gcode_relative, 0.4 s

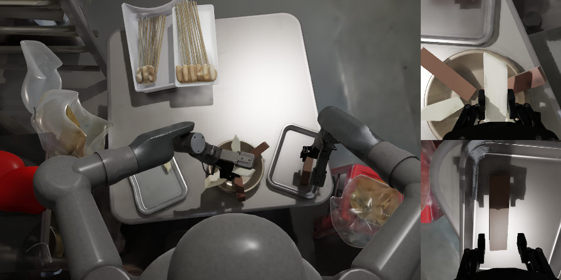R 408 -297 73, -13 4 -99, 24 97 0, 41. L 358 -39 132, -12 -57 -81, -96 26 -4, 26. Camera 78 29 1347, 30 1 -95, 0 -100 -1

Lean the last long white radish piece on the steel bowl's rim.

T1 G91 G1 X1.2 Y1.9 Z1.3 A0.1 B-0.1 C0.1 S41.7
T2 G91 G1 X4.0 Y-38.0 Z-11.9 A-3.3 B0.7 C-4.2 S18.8
